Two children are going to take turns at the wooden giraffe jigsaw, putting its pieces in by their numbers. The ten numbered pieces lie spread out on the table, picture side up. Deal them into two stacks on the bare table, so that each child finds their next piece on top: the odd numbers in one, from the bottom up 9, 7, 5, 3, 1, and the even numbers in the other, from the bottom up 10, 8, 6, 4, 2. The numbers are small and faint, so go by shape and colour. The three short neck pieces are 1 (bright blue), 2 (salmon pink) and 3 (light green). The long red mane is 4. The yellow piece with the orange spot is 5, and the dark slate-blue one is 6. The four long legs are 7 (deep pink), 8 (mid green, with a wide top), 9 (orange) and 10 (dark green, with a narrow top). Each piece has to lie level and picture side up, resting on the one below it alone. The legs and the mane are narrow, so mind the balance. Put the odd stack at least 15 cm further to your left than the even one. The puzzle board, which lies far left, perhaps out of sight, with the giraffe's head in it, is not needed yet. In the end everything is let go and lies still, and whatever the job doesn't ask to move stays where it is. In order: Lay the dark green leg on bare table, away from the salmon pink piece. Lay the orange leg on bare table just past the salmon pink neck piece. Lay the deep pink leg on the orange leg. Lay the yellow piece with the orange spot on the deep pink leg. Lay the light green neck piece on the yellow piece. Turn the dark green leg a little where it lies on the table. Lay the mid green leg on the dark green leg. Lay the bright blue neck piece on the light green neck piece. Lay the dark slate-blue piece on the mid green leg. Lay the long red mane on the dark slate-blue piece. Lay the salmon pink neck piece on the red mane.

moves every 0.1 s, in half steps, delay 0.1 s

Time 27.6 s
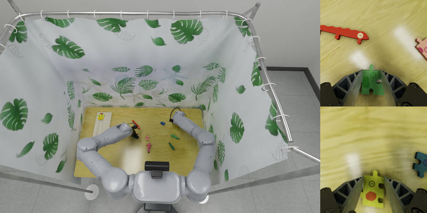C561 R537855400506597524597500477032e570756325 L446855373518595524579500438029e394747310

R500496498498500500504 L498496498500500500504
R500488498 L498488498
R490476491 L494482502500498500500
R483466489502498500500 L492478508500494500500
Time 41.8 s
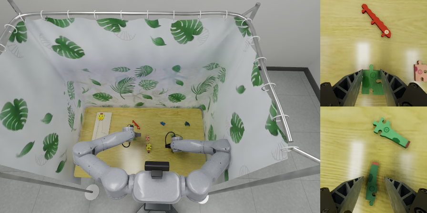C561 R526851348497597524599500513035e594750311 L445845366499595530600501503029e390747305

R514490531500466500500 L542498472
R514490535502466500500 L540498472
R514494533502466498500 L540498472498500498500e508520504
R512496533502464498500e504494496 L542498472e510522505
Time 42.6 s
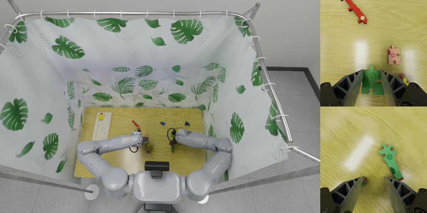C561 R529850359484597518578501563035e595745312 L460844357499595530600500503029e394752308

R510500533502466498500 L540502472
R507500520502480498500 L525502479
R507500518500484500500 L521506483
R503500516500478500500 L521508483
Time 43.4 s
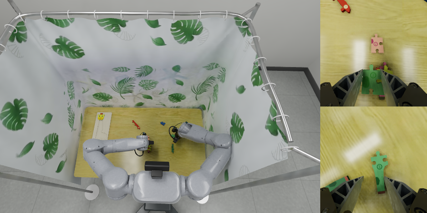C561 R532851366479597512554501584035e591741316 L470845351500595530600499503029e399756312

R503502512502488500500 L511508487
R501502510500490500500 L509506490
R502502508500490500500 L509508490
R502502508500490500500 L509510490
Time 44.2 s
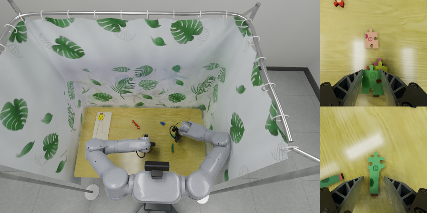C561 R533852368478597510544501590035e588740319 L473847349500595530600499502029e401758313

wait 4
R500506500 L504502502498500500500
R498514502502500498500 L510506503
R500518500 L516508503500502500500
R498518496 L518510503
R500512498500502500493 L514514503
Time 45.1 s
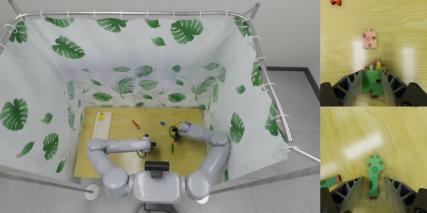C561 R532854369478597511544500590035e588741319 L475848349500596529600500502029e402759314

R500510498500502500493 L508514500
R500506498500500500477 L506510498
R500502500500500500480 L504508498
R500502500498500500490 L504504500500502500515
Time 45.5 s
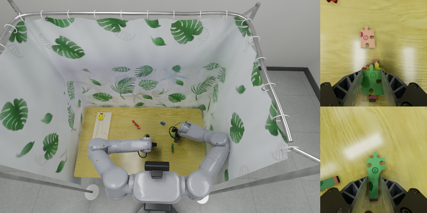C561 R532855369479597511544499590017e587742319 L475850349499596529600500502029e404760314

R500502500498500500495 L504502500500502500515
R502502500500500500495 L504500500500502500509
R502502498500500500495
hold
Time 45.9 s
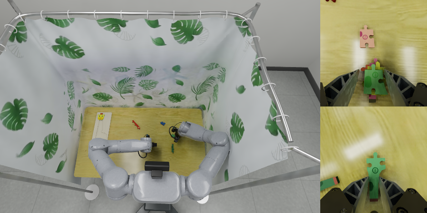C561 R532855369478597511544500590015e587742319 L476851349499596529600500501043e404760314

hold
R500494498
R500488498
R500480496500504500490 L502492500
R498476494500508500490 L502486500
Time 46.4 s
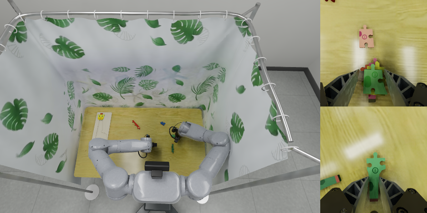C561 R533854368479597511544500590015e588741319 L476851349499596529600500501043e404760315

R497478490502518502504 L504478506500502498512
R497482488502524502500 L505474514500502500512
R497486478500530502490 L514476533500508500507e511482519
R495488474500534502490 L526480545500514500500
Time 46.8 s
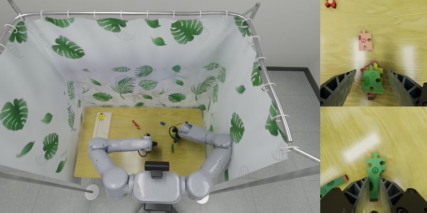C561 R533851366481597514557499582015e592741315 L477847351500596528600500498055e405758316

R494490470500532502504 L531486562502516500500
R496492472500532500500 L537490564502518498500
R495494482498520502490 L524492543502512500500
R495496480498518502490 L522496545500512500500
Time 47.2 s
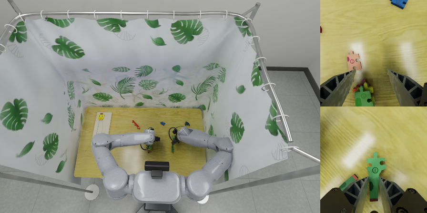C561 R532849361485597518575499566015e596744311 L483845361504596528599500486055e410756321

R497494480500528500504 L531500556500516500500
R493494482500518502500 L522498545502510500500
R495496482500520502500 L526498543500512500500
R497494480502530500500 L531502556500516500500
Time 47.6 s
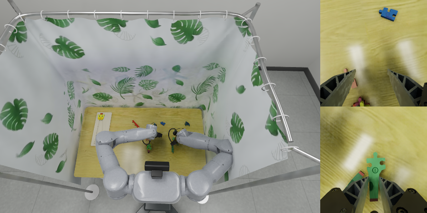C561 R532849357488597520584499554015e598745309 L488845370507596527597500476055e416755324

R495496482500518502500 L524500545502510500500e528508509
R495498480500518502500 L524502543502512500500e532512508
R497496480500530500500 L531510552500516500500
R493498480500520502500 L522506539500510500500
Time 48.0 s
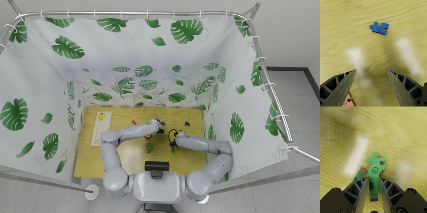C561 R533848353492597522593499537015e599747307 L493846380509596527594500466055e423756327

R493498484500518502500 L522504541500510500500
R499498478500528500500 L529510554500516500500
R495498484500520500500 L522506543500512500500
R493500484500516502500 L518506537500510500500
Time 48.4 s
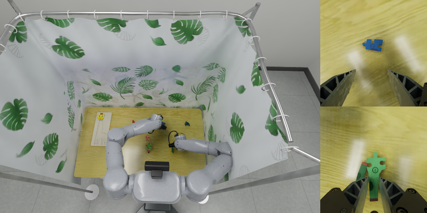C561 R532848349496597523598499520015e599749306 L499847389513596525590500456055e432756330

R495500486502520502500 L520510539502512500500
R495502482500518502500 L520508537502510502500
R497500488500510500500 L513506523
R496500492500508500500 L511506521500504500500
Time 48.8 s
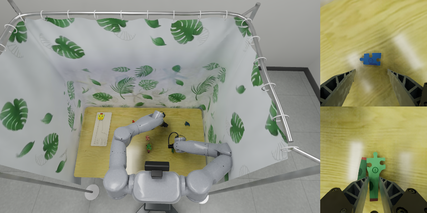C561 R532849346499597524600499508015e599751306 L503849396514596525586500450055e441756332

R494500494500510502500 L509508519500506500500e536486506
R494502494500510502500e498514494 L507506518500506500500e536484506
R494500496500508500500e498514496 L505502520502506502500
R496502494500506500500 L503504516
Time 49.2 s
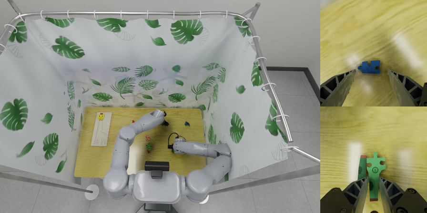C561 R532849345501597524600499501015e599752305 L505851399516596524584500446055e448754332

R494500496500506502500 L507506510500504500500
R496500496500506502500 L508508508
R496500498500506500500 L504510508500502502500
L502508504
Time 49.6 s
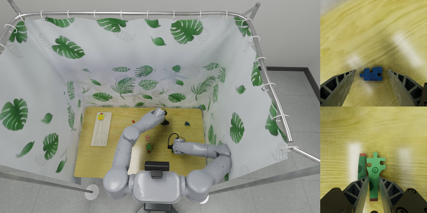C561 R532850343502597524600499496015e598753305 L506851402516596524583500444055e453755332

R496498502 L502504500
R498498502
hold
hold
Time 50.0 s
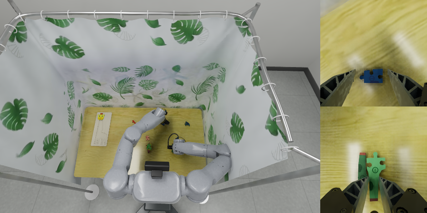C561 R532850343502597524600499495015e598754305 L506852403515596524583501444055e455755332

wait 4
R490502501 L500506498500500498500
R480506503 L502512496
R476510503 L500516496
R474514501 L500516498502500498500
R482514499 L500510500502500498493
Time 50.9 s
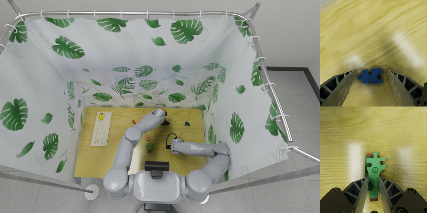C561 R528851344502597524600499495015e595755307 L507854402516596524583500444055e455756331

R490514499 L498508498500500500493
R498512500 L496504502500500500475
R500510500 L498502500500500500478
R500506500500498500515 L502502498500500500489
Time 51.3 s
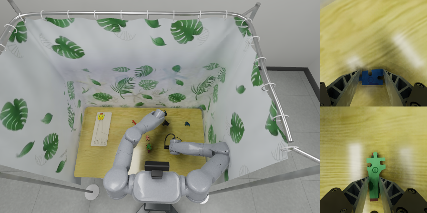C561 R525853344502597524600500495015e593757309 L506855402517595524583500444037e455757331

R502504500500498500515 L502502498500500500494
R502502498500500500509 L502502498500500500494
L500502498500500500494
L500502498500500500504
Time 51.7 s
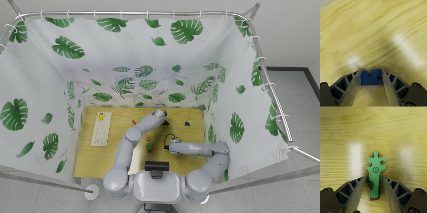C561 R525853344501597524600500496028e593757309 L506855402517595525583500444034e455757331

hold
L498494498
L498488498
R500494500 L496478496e483474511
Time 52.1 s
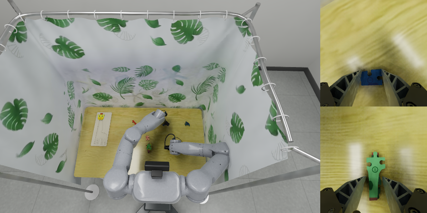C561 R525854344501597524600500496028e593757309 L507855401517596524583500444034e454756331

R500486500 L494470498500496500500e473468513
R503478510500496500516 L481466489504492502500
R509472521502490500516 L479466475502488500500
R520472539502484500509 L476468459500486498500
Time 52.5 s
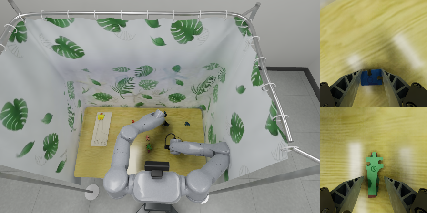C561 R526851344501597523600499498039e594755308 L505851397515596525585500447034e447752333

R529476552502476502500 L473468452502484498500
R539480566502474500500 L473474448500486498500
R545486566502474498500 L475478453500486498500
R533490552502482500500e511492491 L482482471502490500500
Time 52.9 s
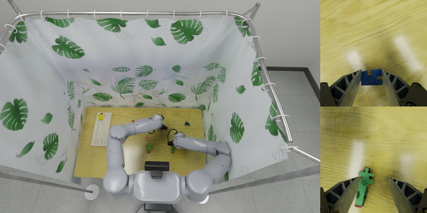C561 R531847354496597523598500518044e598750307 L499847386513596526591499458034e433750332

R535494550502482500500e509496490 L482484469502490500500
R537496556500476500500 L478482461502486500500
R535496548500482498500 L480486469502490500500
R533496554502482500500 L480488469502490498500
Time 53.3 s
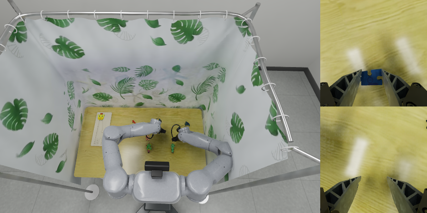C561 R538847364492597522594500534044e599748306 L495845378510596527594500465034e425749330

R535500558502474500500 L476488461502486498500
R531498550502482498500 L480490467500490500500
R529498548500482500500 L482492465500490500500
R533500558500472500500 L476490459502486500500e465514480
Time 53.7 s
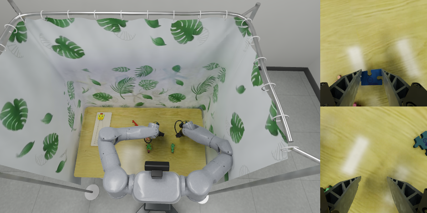C561 R544847373488597521587501549044e598747308 L491844370508596528596500473034e419749328

R533498552502482498500 L480494463500490500500e471516480
R529500550502482498500 L482496463500490498500
R531504558500472500500e464482538 L476496459502486500500
R529500552502480500500e466484534 L480496465500490500500
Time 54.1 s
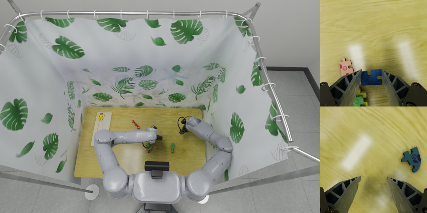C561 R550848382484597518577501564044e594745313 L487843362506596529598500482034e413751324

R527500552502482498500 L482500467500490500500
R524506547500478498500 L480500469502488500500
R526504545502482498500 L482502467500492500500
R512500531502490500500 L487500483
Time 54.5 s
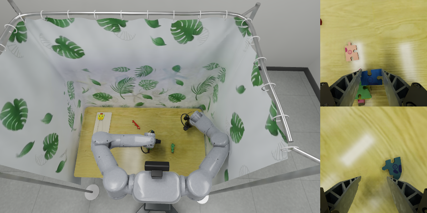C561 R556849392481597515566501575044e587744319 L484843354504596529599499489034e409752322

R511506523500492498500 L489500489502494500500
R509508521500488500500 L489502489502494500500
R509508521500490500500 L489504485500496502500
R509506517500494498500 L490502491502496502500
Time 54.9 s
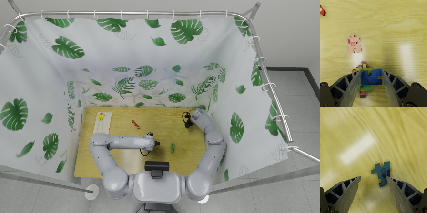C561 R559850397480597514560501580044e581746322 L482844350503596529600499493034e408753320

R505506512500494498500 L492500494502496500500
R502504508 L494498498
R504504508500496500500 L494500500
R503506510500494500500 L494502498502496500500
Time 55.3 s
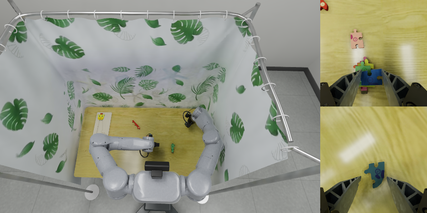C561 R560851399480597514557500582044e577748324 L481845348502596529600500495034e407754320

R505508512500494500500 L492504496
R502506506 L494502500
L496498504
L498496506
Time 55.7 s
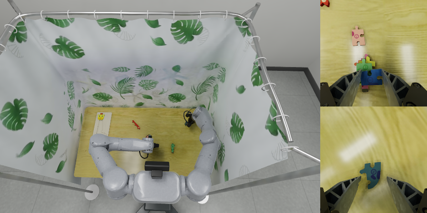C561 R561852400479597513555501584044e574750325 L480846346501596529600500496034e406754319

L498498506
L498498506
L498496506
L498498504
L500498504
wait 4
R498506500 L496502502
R498512500502502500500 L490504501
R498514500 L486510503
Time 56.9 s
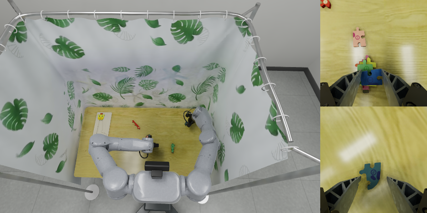C561 R561853401480597513555500584044e573751325 L479845347501595530600500497034e406754319

R496514498 L486512501
R498510500500500500493 L490514499
R496506500500500500493 L492516498
R498502500500500500475 L496514498
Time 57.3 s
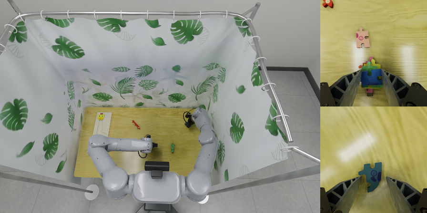C561 R561855400480597514555500583040e573753325 L477847348501595530600500497034e405754318

R500502500500502500478 L498510498
R498502500500502500489 L500506498498500500515
R498502500500500500494 L502504496498500500515
R500502498500500500494 L502502496498500500509
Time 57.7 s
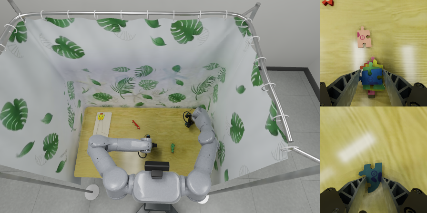C561 R561855401480597514556499583023e572753325 L477849348501595530600500497043e405754318

R498502498500500500494 L502502496
R498500498500500500504
hold
R500494498
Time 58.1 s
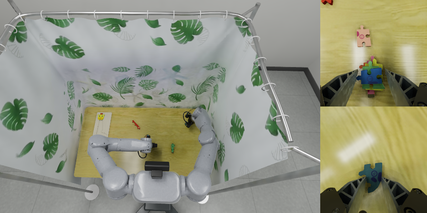C561 R561855401480597514556499583023e573752325 L477849348501596529600500497048e405755318

R500486500
R496476494500504500500 L500494500
R495468490500510500500 L500486500
R483466473502518502500 L495476510502496500487
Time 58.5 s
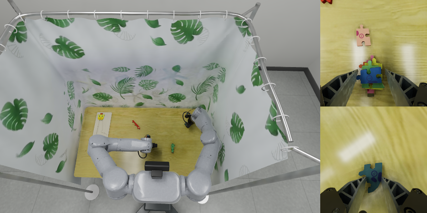C561 R560853399481597514557500582023e577749324 L477848347501596529600500497048e405754318

R478466461502526502500 L487472521502492500487
R469470446500530502500 L476476539500484500493
R469474444502532502500 L467482552500478500500
R474482457500522502500 L474488545502484500500
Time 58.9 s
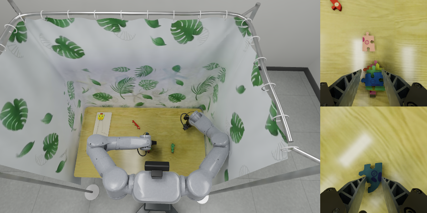C561 R555848390484597518573499568023e588743318 L474844352499596528600500505035e404752318

R480488457500520502500 L471494547500482500500
R475490453502526502500 L465500556498476500500
R475492451500524502500 L465498560500478500500
R475494451498524500500 L467500556500478500500
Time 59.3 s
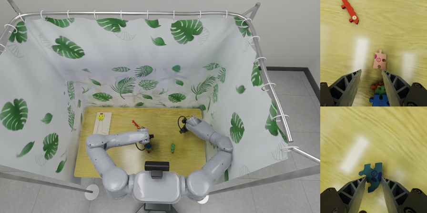C561 R550846381487597521584499554023e596744311 L468844362495596527598500519035e403751318

R473494448500526500500 L467504562500474500500
R473496452500522502500 L469504556500478500500
R475498453500522502500 L469506554500478500500
R473496450500526500500 L467510558498474500500
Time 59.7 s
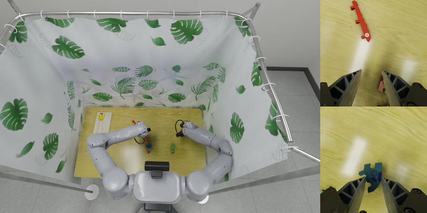C561 R545845371491597523593499538023e599746307 L461844373491596525594500535035e405752319

R473498452500522500500 L469510552500478498500e516516505
R471498452500524502500 L469512552500478498500e518520505
R469500446500528502500 L467518554498474500500
R473500452500522500500 L473514549498478500500
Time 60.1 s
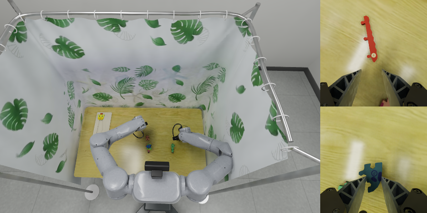C561 R539845361496597525598499518023e600748305 L454847384487597522586500551035e409754320

R474502455498520500500 L478514539500484500500
R472502456500522502500 L480514533500486500500
R472504458500520502500 L485512525500488500500
R483504473498510500500 L493508518500492498500
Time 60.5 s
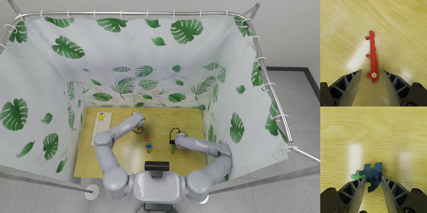C561 R534846352500597525600500501023e599751305 L449850392485597519579500561035e414756323

R485504479500508500500 L495508512
R487502483502512500500 L495506510500496500500
R487504479500510500500 L496506508
R489504485500508500500 L498504506500496500500
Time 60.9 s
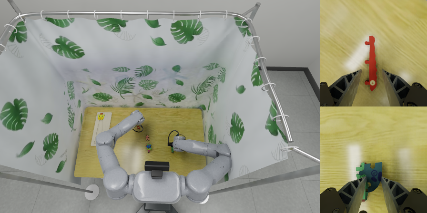C561 R532847348502597525600499493023e598753305 L448851394484597519577500564035e416757324

R491502487500506502500 L496504506
R494500492 L498502504
R496502494500504500500
R496504492500506500500
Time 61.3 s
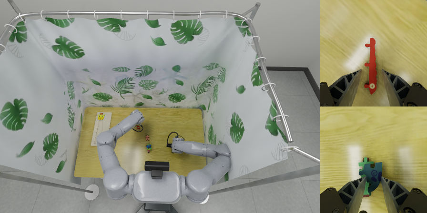C561 R530847345503597525599500489023e597755306 L447852395484597518576500565035e417757324

R493506490500506500500
R494504494
R496500498
hold
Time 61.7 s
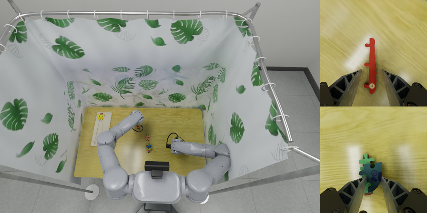C561 R529848344503597524599500486023e596756306 L448852395484597518576500565035e417758324

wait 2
R496500502 L504508500
R490504501 L506514498
R486508501 L504516498
R486512501 L498516500
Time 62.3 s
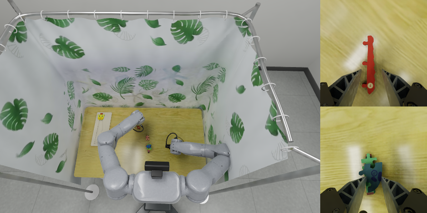C561 R528849344503597525599500486023e595757307 L449853395485597518576500565035e418758324

R492514502 L498512500500498500493
R496514502 L498508498500498500493
R500510502 L498504500500500500477
R500508502 L498502500500500500480
